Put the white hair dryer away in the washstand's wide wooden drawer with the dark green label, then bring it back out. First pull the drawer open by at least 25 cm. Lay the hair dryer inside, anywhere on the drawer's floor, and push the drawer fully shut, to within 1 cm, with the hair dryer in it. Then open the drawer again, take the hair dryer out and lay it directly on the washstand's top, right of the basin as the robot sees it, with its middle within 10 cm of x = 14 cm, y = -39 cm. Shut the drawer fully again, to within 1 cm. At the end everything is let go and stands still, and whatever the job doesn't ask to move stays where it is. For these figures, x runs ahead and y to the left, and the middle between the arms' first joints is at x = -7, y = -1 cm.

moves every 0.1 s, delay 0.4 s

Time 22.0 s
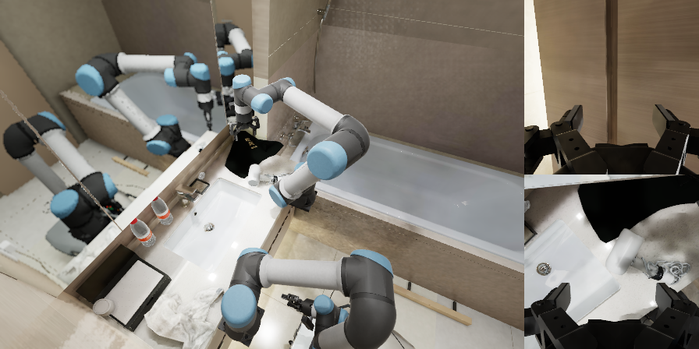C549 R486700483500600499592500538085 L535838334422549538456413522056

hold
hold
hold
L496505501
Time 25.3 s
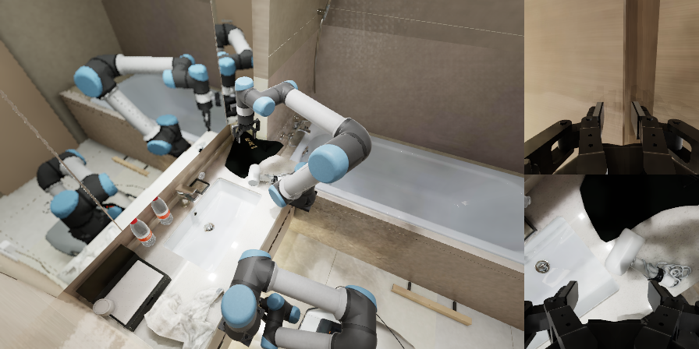C549 R488702482498600499590502544070 L488874346423550539455414523029

R506507499501494502500 L496505502
R506507498501494502500 L498504502
R506507498501494501500 L499503501
R505507498500494501500 L499503501
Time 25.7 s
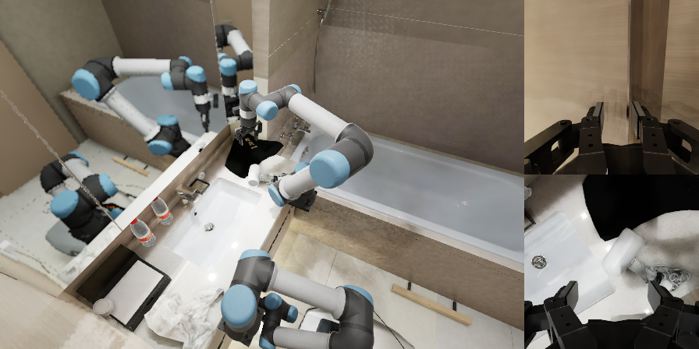C549 R491705481496600500587503550070 L486876347423550539455414523029

R505508499500494501500 L499502501
R505508499500494502500
R506508499501494501500 L503501499
R506507499500494501500 L506501497
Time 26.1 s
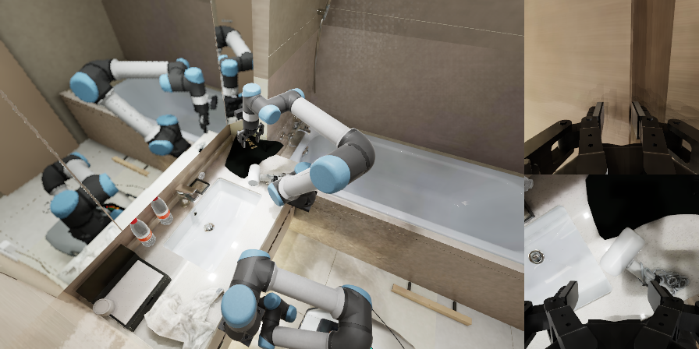C549 R493708480495600500583504556070 L485877347423550539455414523029

R506507499500494501500 L511501495
R505507499500494501500 L514501493
R505508499500494501500 L517501492
R505508500500494501500 L518502492
